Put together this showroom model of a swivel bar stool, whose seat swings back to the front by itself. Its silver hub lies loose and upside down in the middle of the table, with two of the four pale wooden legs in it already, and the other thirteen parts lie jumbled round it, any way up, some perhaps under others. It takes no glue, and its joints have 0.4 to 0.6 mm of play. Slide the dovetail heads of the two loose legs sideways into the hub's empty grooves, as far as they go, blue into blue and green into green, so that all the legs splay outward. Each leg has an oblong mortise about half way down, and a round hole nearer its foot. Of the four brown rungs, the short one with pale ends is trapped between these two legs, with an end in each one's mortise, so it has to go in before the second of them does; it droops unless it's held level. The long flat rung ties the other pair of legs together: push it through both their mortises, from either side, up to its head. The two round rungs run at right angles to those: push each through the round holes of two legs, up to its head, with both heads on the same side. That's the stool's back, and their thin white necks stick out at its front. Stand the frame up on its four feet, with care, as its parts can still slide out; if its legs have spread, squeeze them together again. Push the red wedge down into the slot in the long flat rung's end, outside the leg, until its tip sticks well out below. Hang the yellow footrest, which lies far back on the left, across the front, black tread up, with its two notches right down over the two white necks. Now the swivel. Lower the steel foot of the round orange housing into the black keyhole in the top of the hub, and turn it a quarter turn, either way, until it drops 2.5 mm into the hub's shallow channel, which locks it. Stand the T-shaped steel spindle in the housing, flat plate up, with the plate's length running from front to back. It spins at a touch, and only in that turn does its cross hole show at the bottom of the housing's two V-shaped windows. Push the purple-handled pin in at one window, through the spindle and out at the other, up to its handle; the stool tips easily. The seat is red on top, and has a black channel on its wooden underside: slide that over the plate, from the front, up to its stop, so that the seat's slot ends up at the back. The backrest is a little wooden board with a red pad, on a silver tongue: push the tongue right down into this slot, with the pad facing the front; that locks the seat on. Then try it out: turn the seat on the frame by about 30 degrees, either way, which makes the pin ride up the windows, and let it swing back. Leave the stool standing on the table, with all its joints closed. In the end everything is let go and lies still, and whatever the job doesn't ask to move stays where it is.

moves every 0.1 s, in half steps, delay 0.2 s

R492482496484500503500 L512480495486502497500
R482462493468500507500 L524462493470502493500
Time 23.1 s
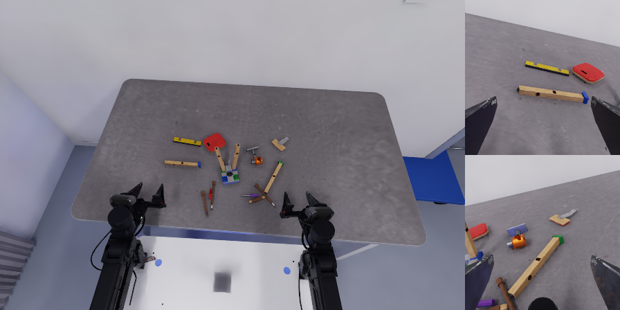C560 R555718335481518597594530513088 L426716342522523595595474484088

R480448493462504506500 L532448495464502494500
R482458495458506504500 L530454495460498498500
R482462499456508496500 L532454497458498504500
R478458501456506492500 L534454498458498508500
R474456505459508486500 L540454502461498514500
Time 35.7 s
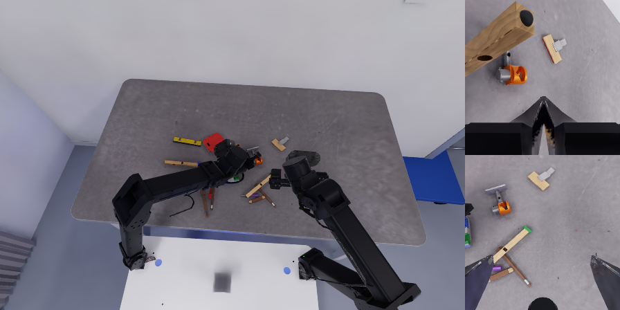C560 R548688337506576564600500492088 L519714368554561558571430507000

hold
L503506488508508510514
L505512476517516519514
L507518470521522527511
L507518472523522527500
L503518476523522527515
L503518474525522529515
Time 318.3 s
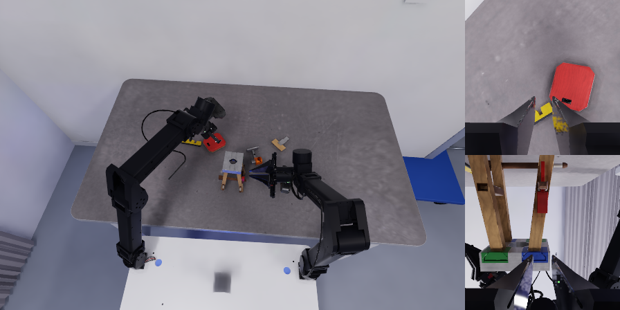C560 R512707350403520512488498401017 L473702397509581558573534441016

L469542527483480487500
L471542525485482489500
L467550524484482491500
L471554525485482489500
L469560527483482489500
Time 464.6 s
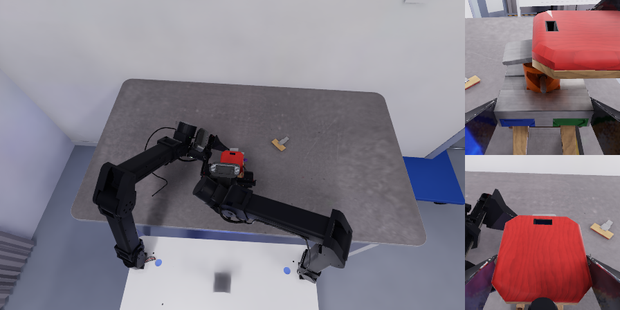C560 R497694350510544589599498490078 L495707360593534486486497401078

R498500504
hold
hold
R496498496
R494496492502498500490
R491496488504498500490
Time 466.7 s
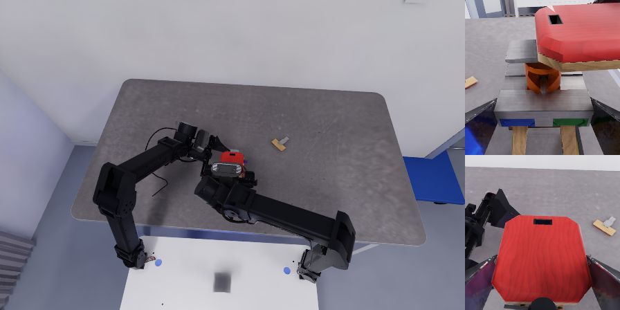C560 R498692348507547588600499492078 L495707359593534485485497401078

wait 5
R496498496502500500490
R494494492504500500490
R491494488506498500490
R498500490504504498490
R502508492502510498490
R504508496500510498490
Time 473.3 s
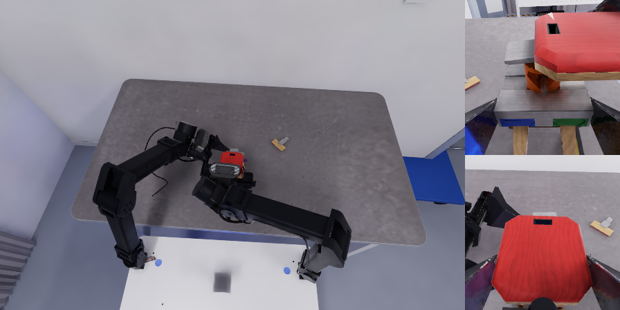C560 R497694349511545588599498489078 L495707360593534486486498401078

R498500504
R502500506
R504500506
R504500504
R502500504
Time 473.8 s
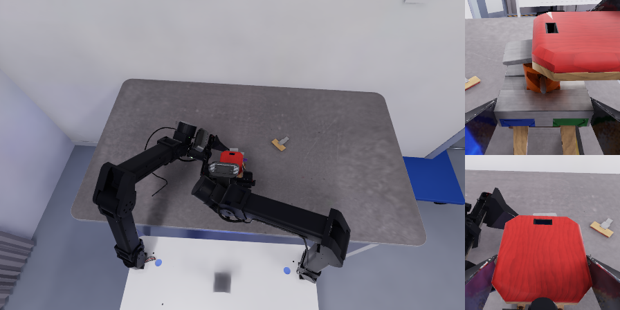C560 R497694349511545589599498489078 L495707360593534486486498401078

R502500504
R502500504
R502500504
R502500504
R502500504
hold
R498498496
R494496490502498500490
R491496486
R489494486506498500490
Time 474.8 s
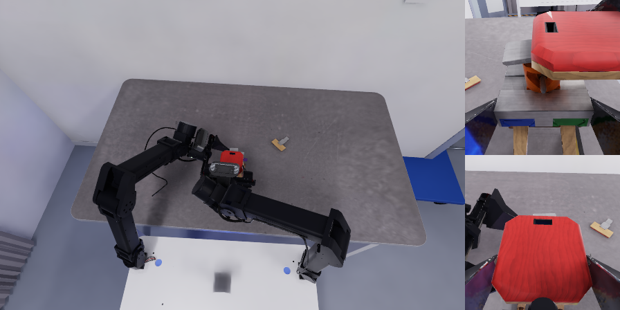C560 R497694350511545589599498489078 L495707360593534486486497401078

R497492488500496500490
R506490492494494502490 L500498504
R504492490494494500490 L500498504
R502494492 L500500506
R500494492 L500498506
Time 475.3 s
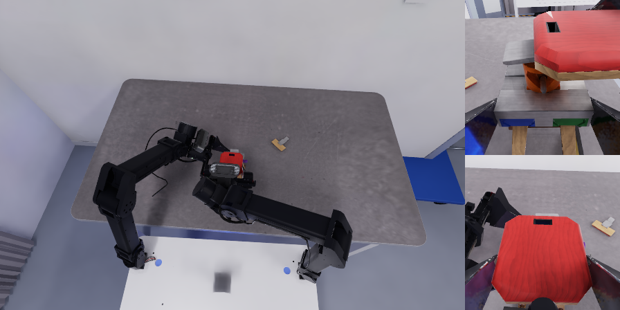C560 R497693348509547588600498491078 L495707359593534485485497401078

R498494494 L500498504
R498494494 L500498504
R498494494 L500498504
R498494494
R498494496
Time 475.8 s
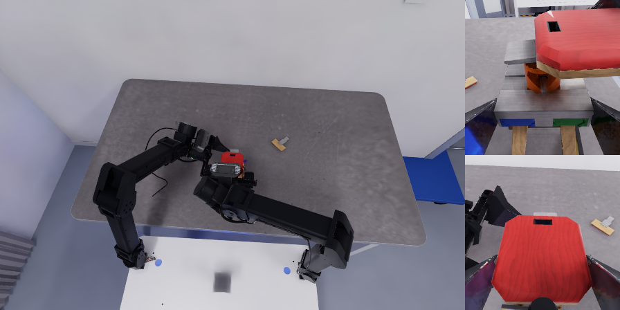C560 R498693348509547588600497491078 L495707359593534485485497401078

R498496498
hold
hold
hold
hold
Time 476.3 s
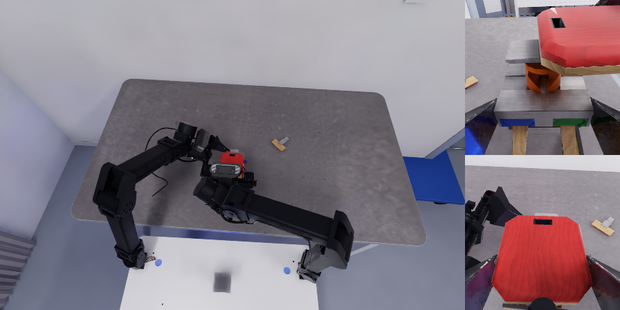C560 R497693348508547588600497492078 L495707359593534485485497401078

hold
hold
R500502498502504502490
R500506496506506502490
R500506498504504500490
R500506498
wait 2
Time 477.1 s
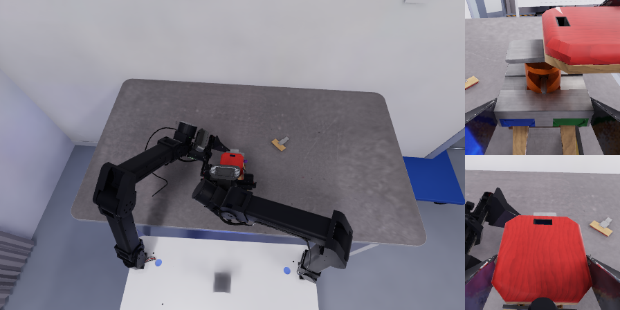C560 R497693347510545589599498490078 L495707359593534485485497401078

hold
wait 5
R500502502
R500502504
R500500504
hold
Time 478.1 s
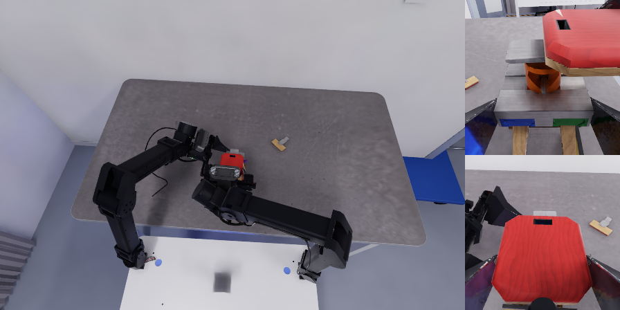C560 R497694347510545589599498489078 L495707359593534485485497401078

hold
hold
hold
hold
hold
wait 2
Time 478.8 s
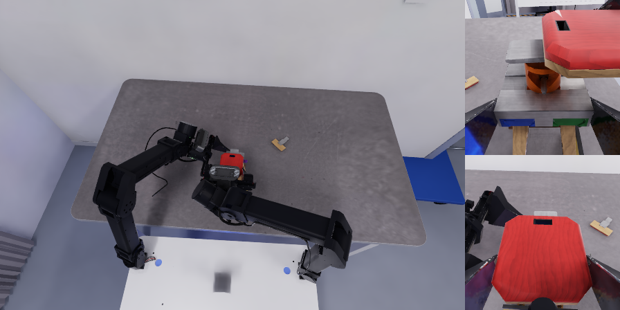C560 R497694347510545589599498490078 L495707359593534485485497401078

hold
R498498506
R500498510
R502500508
R504502502
R502504502
R502506502
R498506504
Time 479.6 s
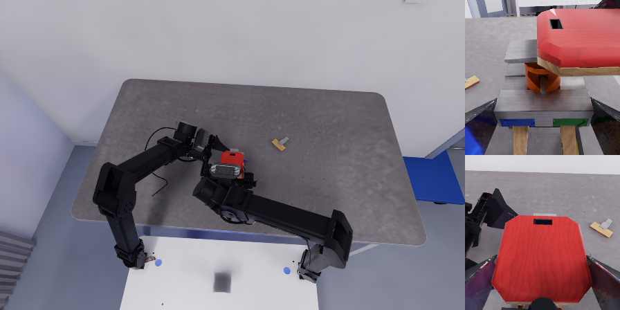C560 R498693348510545589599498490078 L495707360593534486486497401078

R494506504
R492502504
R494496504
R496496502
R500494502
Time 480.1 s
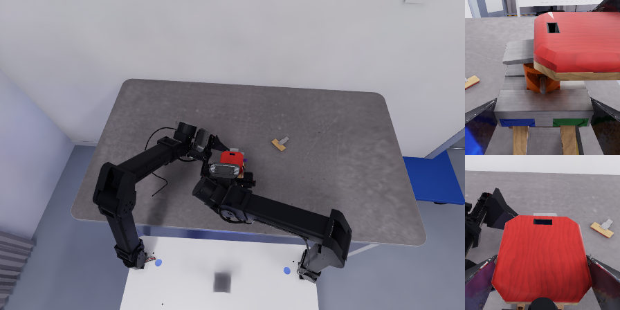C560 R497694349510545589599498490078 L495707360593534486486497401078

R504496502
R508498504
R508500504
R508504504
R504502506
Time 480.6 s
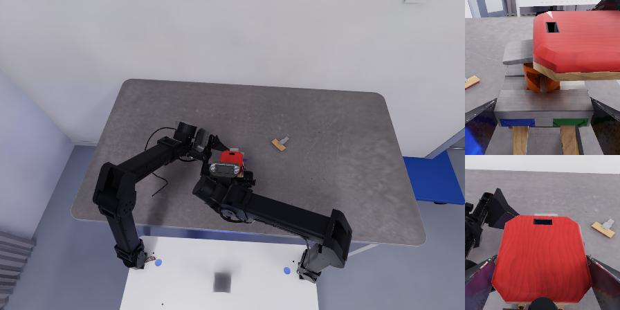C560 R497694349509545589600498491078 L495707360593534486486497401078

R500500506
R502500506
R502500506
R502500506
R502500506
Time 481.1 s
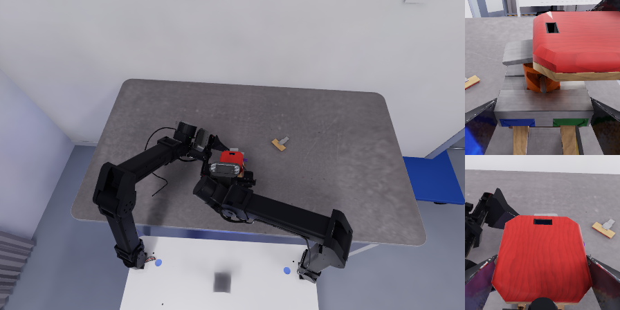C560 R497694349509545589600498491078 L495707360593534486486497401078

R502500506
R502500504
R502500504
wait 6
R496498496
R494496492502498500490
R491496486504498500490
R489494486
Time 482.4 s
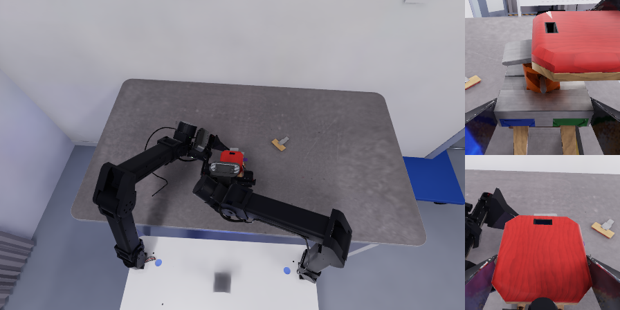C560 R497694350510545589599497490078 L495707360593534486486498401078

R497492488500496502490
R508490492494496504490
R508492492494496502490 L498500504
R504496492 L498500504
R502496492 L498500504
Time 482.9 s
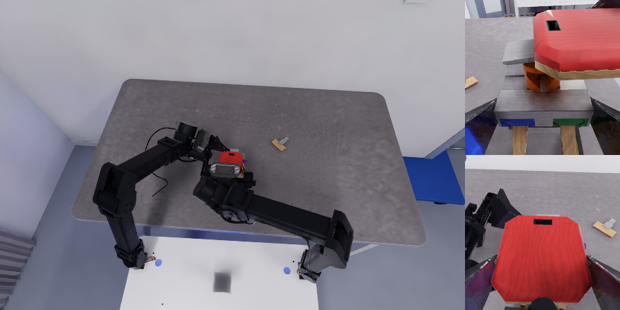C560 R497693348508546588600499492078 L495707359593534485485498401078

R500496492 L498500504
R500496492 L498500504
R500496492 L498500504
R500496494
R500498496
hold
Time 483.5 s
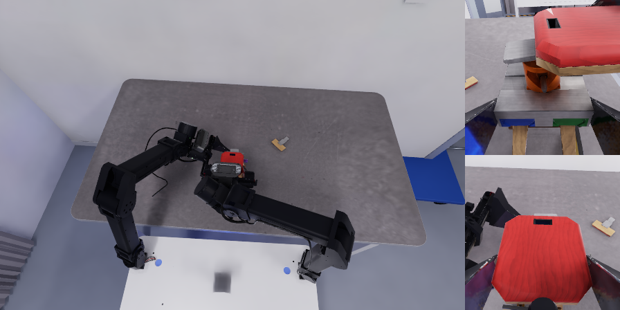C560 R498693348508547588600498492078 L495707359593534485485497401078

hold
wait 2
R496498494502500500490
R494496490504500500490
R494496490504500500490
R500500492502504500490
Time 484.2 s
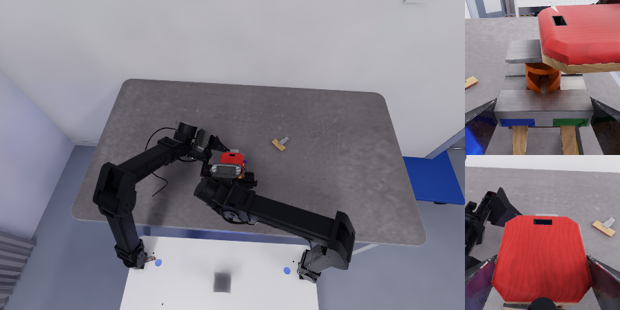C560 R497692347507546589600498493078 L495707359593534485485497401078

R504506492500508500490
R504508494500508500490
R504506498
hold
hold
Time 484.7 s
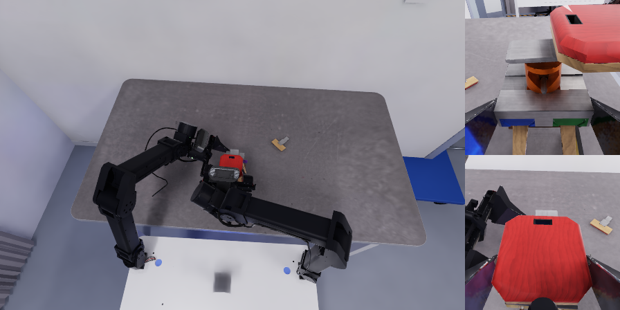C560 R497693345510545589599499490078 L495707359593534485485497401078

hold
R502502506
R503504512
R501506512
R500506506
R500506502
R500506500
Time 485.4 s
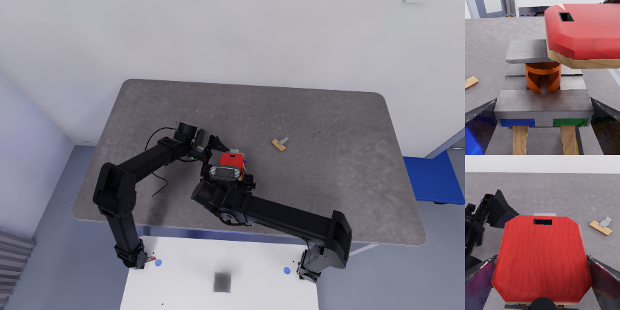C560 R497692347510545589599499489078 L495707359593534485485497401078

R500506500
R500506500
R498504500
hold
hold
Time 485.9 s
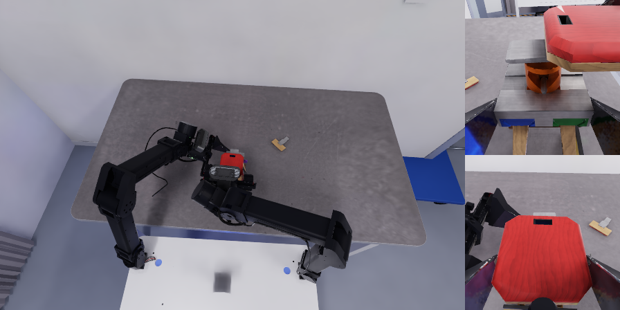C560 R497693347511545589599498489078 L495707359593534485485498401078

hold
hold
R500504502
R500506504
R500504502
hold
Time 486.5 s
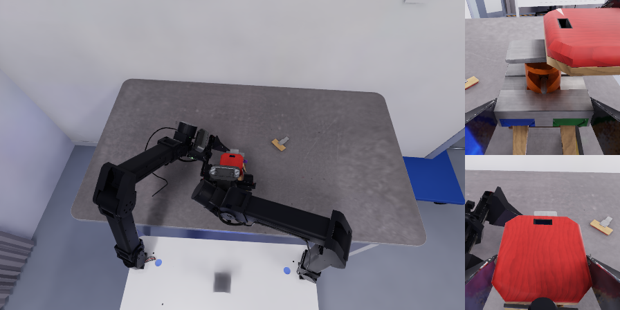C560 R497693347510545589599499489078 L495707359593534485485498401078

hold
hold
hold
R500498500
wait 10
R500498506
R501494512
R496498510
R492502506
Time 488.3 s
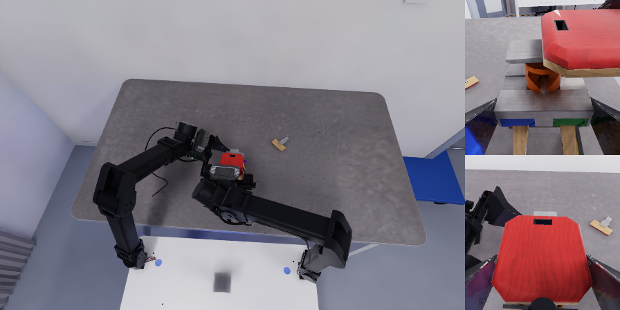C560 R497693348510545589599498489078 L495707359593534485485498401078

R494506504
R498508504
R502508504
R508506502
R508498502
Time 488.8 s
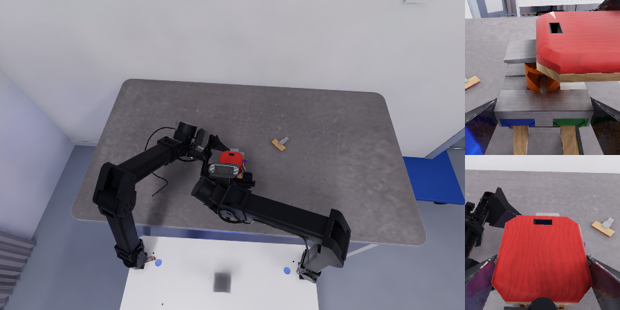C560 R497694349510545589599498490078 L495707360593534486486498401078

R510496504
R506494504
R502492506
R496494504
R492496504502500500490
